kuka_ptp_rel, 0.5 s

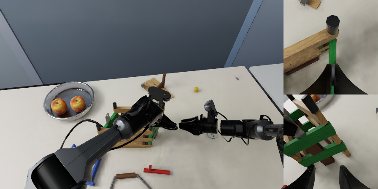R joints -13 111 -48 82 62 -108, 373 -195 106, 38 85 -37, 65 -53 -55, 30. L joints -43 125 -108 9 49 -20, 383 -90 146, 44 -28 -85, -54 -84 -1, 3. Camera 0 7 746, 65 -7 -76, -10 -99 0

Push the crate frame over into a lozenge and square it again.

R: GRIP(30.5)
L: PTP_REL {A1 2.77, A2 1.68, A3 -2.97, A4 -12.90, A5 1.26, A6 24.14}
L: GRIP(0.0)
